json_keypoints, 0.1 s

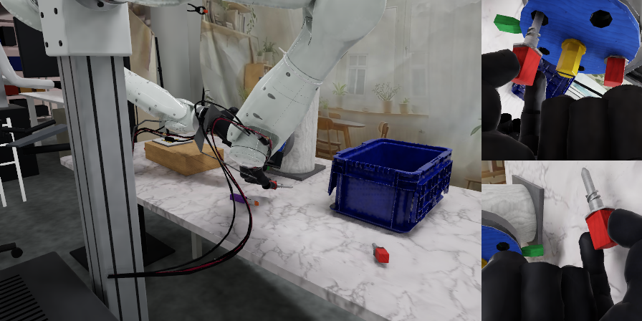R 387 -131 46, 42 -32 -85, -60 -80 0, 15, tips -10 -145 193, -1 -159 184, -30 -138 94, -13 -136 83, 2 -128 80. L 447 -8 122, 49 -30 -82, 24 -86 46, 15, tips -27 154 182, -18 166 177, -29 139 86, -18 136 76, 1 130 70. Camera -291 -662 371, 70 65 -29, 68 -73 0
{"right": {"points": [336.5, -93.6, 148.1, 397.3, -117.6, 46.0, 376.5, -145.3, 45.9], "thumb": [-9.8, -144.8, 193.4], "index": [-0.8, -158.8, 184.4], "middle": [-29.8, -137.6, 94.4], "ring": [-13.3, -136.4, 82.5], "little": [1.8, -128.4, 80.1]}, "left": {"points": [387.5, 27.9, 219.9, 450.9, -23.1, 130.0, 442.4, 7.1, 113.8], "thumb": [-27.1, 154.4, 182.5], "index": [-17.9, 166.2, 176.8], "middle": [-29.0, 139.0, 85.6], "ring": [-17.9, 136.0, 75.8], "little": [0.9, 130.2, 69.6]}}

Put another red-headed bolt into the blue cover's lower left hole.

{"right": {"points": [336.5, -93.4, 148.1, 392.9, -123.2, 46.0, 380.9, -139.2, 46.0], "thumb": [-10.0, -144.7, 193.5], "index": [-0.8, -158.9, 184.5]}, "left": {"points": [395.9, 28.0, 218.2, 457.3, -16.3, 124.6, 452.4, 0.8, 115.4], "thumb": [-27.4, 154.5, 182.5], "index": [-17.9, 166.3, 176.9]}}
